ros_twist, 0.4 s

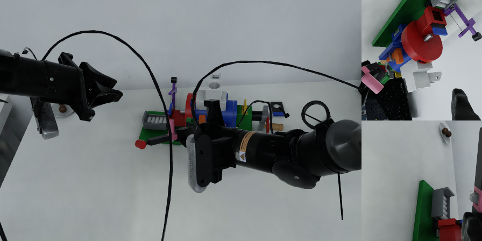R 361 37 121, 56 74 -38, 56 0 83, 9. L 416 167 191, 45 -64 -62, 88 41 22, 23. Camera -12 20 547, 69 4 -72, 0 -100 -5

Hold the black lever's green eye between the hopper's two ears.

right_twist: {linear: {x: -0.084, y: -0.161, z: -0.030}, angular: {x: 0.14, y: 0.55, z: -0.29}}
right_gripper: {position: 0.000}
left_twist: {linear: {x: -0.057, y: -0.001, z: 0.036}, angular: {x: 0.89, y: -0.75, z: -0.73}}
left_gripper: {position: 0.024}
